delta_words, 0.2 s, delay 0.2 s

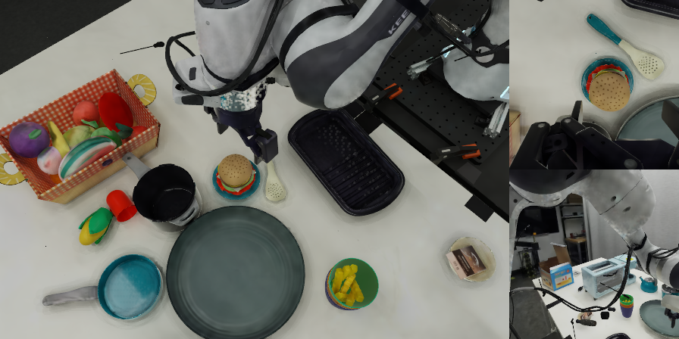R -21 621 361, 1 100 2, 72 1 -69, 88. Camera 756, 0 89 45, 100 -1 0

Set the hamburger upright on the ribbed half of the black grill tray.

R left 14 down 12 near 1 tipnear 1
